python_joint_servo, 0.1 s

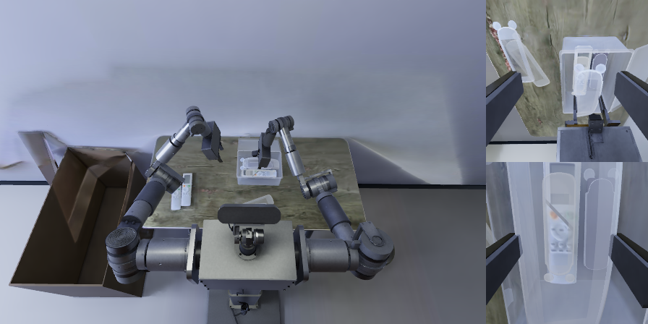R joints 162 -102 -106 -47 22 115 -63, 547 -74 148, 0 15 -99, 100 -2 -1, 60. L joints -149 -94 132 -93 -57 118 -160, 498 120 295, -1 -29 -96, 100 -3 0, 61. Camera -195 18 1370, 52 0 -86, 0 -100 1
right.servo_j([2.829, -1.776, -1.856, -0.812, 0.387, 2.003, -1.091])
right.gripper.move(0.060)
left.servo_j([-2.606, -1.649, 2.302, -1.622, -1.002, 2.061, -2.788])
left.gripper.move(0.061)

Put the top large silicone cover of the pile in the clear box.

right.servo_j([2.815, -1.774, -1.864, -0.803, 0.387, 1.982, -1.098])
right.gripper.move(0.020)
